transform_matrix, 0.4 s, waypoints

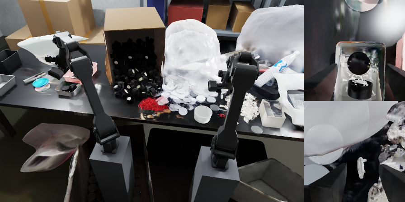R 413 -284 27, 25 1 -97, 7 -100 1, 36. L 337 599 114, 2 43 -90, 100 -3 1, 53. Camera -485 -30 714, 75 12 -65, 16 -99 0
right matrix: 0.965 0.070 0.253 0.413 0.070 -0.998 0.011 -0.284 0.253 0.008 -0.967 0.027; gripper: 0.036
left matrix: 0.022 1.000 0.021 0.337 0.905 -0.029 0.425 0.599 0.426 0.010 -0.905 0.114; gripper: 0.053

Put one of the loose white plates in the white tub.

right matrix: 0.965 0.069 0.251 0.414 0.068 -0.998 0.010 -0.284 0.251 0.007 -0.968 0.014
left matrix: 0.019 1.000 0.023 0.337 0.904 -0.027 0.426 0.599 0.426 0.012 -0.905 0.114; gripper: 0.055
